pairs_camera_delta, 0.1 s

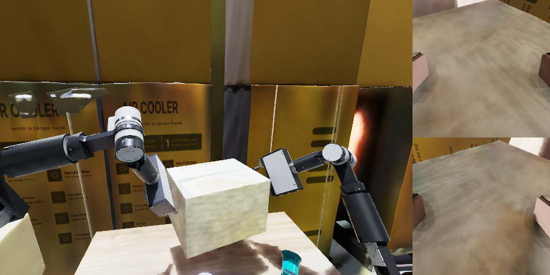R 176 171 745, -64 43 64, 24 90 -37, 74. L -113 198 627, 14 59 80, -32 -73 60, 74. Base. Camera 623, 0 -97 -23

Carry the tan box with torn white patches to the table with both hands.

R: position x=+2 y=+8 z=-7 rotation rx=+0.1 ry=+3.2 rz=+1.0 | L: position x=-4 y=+4 z=+7 rotation rx=+0.1 ry=+3.0 rz=+0.8 | base forward=+0 left=+0 turn_left=+0.0
